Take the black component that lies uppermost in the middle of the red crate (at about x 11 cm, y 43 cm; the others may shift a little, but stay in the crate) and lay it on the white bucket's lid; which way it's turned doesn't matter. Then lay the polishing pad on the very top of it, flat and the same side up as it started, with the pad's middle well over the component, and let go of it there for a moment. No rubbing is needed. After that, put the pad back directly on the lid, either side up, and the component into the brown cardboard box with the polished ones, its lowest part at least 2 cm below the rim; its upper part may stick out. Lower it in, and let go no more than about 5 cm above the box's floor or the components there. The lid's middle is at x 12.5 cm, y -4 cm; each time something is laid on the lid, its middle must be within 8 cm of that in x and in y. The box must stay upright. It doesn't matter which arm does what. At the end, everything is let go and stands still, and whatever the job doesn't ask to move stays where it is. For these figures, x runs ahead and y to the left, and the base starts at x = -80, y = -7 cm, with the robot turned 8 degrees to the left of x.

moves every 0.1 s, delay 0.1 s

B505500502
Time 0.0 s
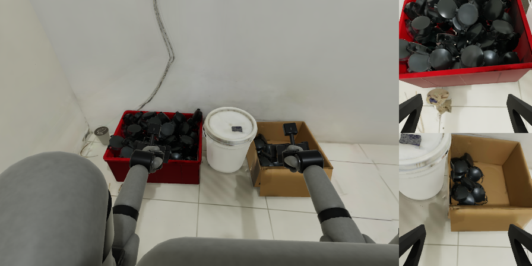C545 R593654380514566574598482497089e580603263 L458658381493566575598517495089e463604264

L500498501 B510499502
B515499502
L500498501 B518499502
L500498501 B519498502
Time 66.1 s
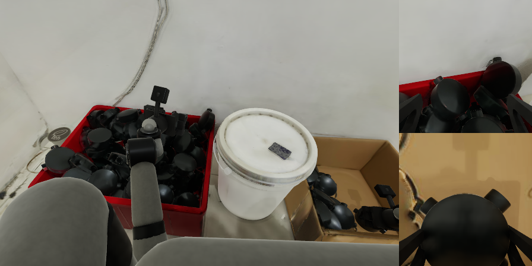C544 R660684326507594534599498485078e596593264 L480606383536531588593498463089e481610256

R500501500500500500511
hold
hold
hold
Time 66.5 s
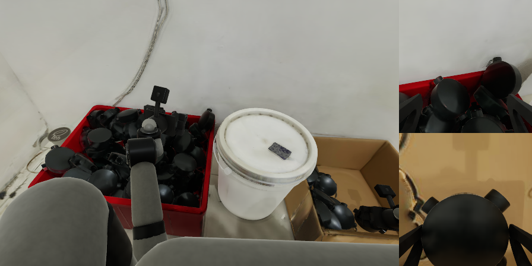C544 R660684326507594534599498485089e595593263 L480606383536531588593498463089e481610256

hold
R500491499
R500480499
R500467500
R501461496
R502456496
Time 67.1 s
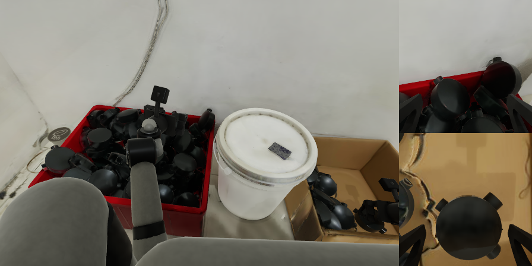C544 R659673328506594535599499485089e595595257 L480606383536531588593498463089e481610256

R502455496
R502469496
R502482497
R500495496
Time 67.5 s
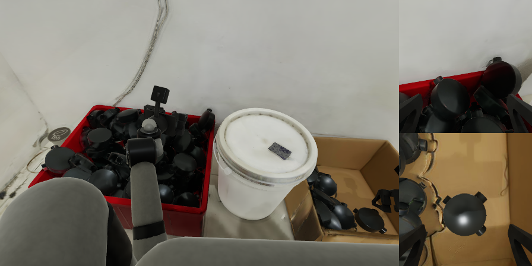C544 R660657327507594535599498485089e598595251 L480606383536531588593498463089e481610256

R500500497
hold
hold
hold
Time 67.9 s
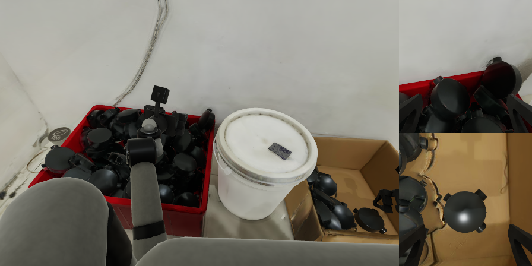C544 R660657327507594534599498485089e598595250 L480606383536531588593498463089e481610256

hold
hold
hold
hold
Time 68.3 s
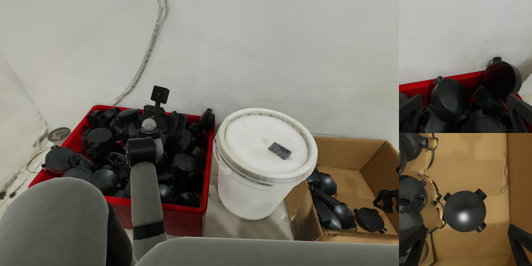C544 R660657326507594534599498485089e598595250 L480606383536531588593498463089e481610256

hold
hold
hold
hold
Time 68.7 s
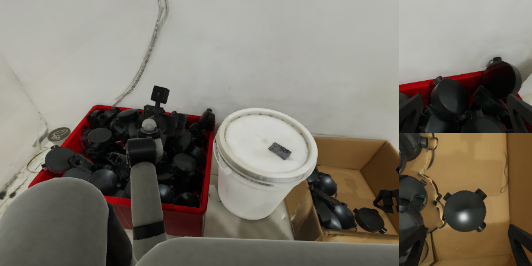C544 R660657326507594534599498485089e598595250 L480606383536531588593498463089e481610256

hold
hold
hold
hold
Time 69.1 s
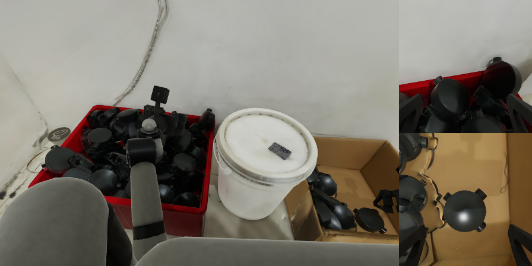C544 R660657326507594534599498485089e598595250 L480606383536531588593498463089e481610256

done
